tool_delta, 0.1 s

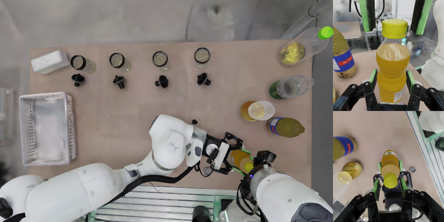R 164 656 -161, 0 100 1, -45 1 -89, 45. L 169 763 -166, 89 22 -40, -41 0 -91, 61. Camera 852, -14 99 1, 99 14 0

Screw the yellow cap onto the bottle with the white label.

R499498499500500482499 L500500500500500500460
